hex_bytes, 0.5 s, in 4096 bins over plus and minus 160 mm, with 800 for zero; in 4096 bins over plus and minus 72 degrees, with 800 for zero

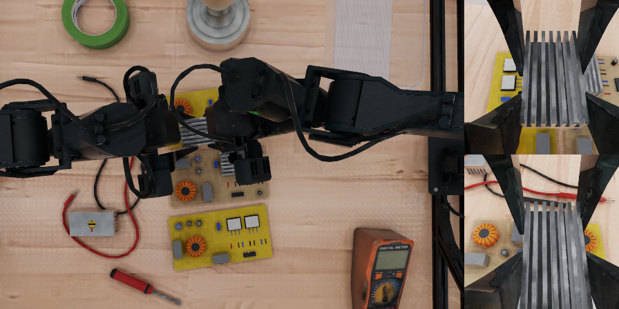R -10 588 56, -67 74 -9, -13 1 99, 44. L -50 590 51, 74 67 10, 13 0 -99, 44. Camera 704, 4 100 3, 100 -4 0

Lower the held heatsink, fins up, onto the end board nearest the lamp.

5B09BD7FA8148107ECFFF7F7651A527FC7E87EFFFF
